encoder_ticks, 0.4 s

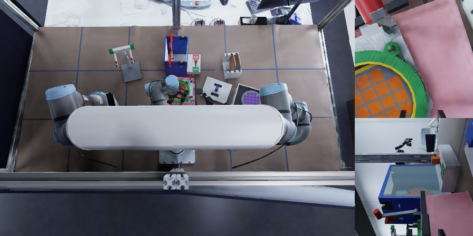R joints 0 -87 108 -157 -32 267, 349 -204 112, 84 55 0, 0 0 -100, 36. L joints -21 -137 -106 -71 -104 41, 316 22 161, 0 1 -100, -90 43 0, 42. Camera -141 -15 1607, 21 1 -98, -1 -100 -1
2044,1064,3281,267,1681,5091,36,1808,492,838,1240,861,2515,42

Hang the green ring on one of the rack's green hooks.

2044,1064,3281,267,1681,5091,35,1806,495,836,1236,854,2525,42
